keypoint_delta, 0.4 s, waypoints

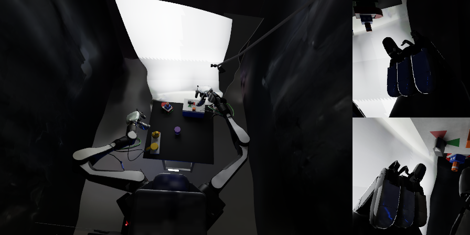R 153 1106 790, -76 65 -5, 7 1 -100, 54, tips 39 111 69, 42 32 76, 23 74 5, 38 72 -9, 49 71 -26. L -205 1110 614, 79 48 38, -43 -1 90, 57, tips 32 -114 77, 33 -31 79, 17 -76 7, 31 -76 -4, 42 -80 -24. Camera 1272, 0 86 51, 100 0 0

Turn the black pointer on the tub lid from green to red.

done
